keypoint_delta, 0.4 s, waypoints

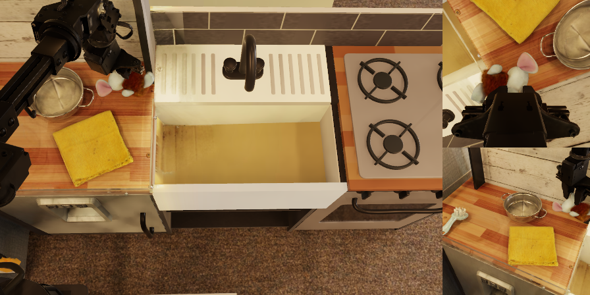R -140 627 365, 4 100 8, -92 1 39, 18. Camera 711, 4 94 35, 100 -4 0

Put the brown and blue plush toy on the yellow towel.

R465494435483499509516499496
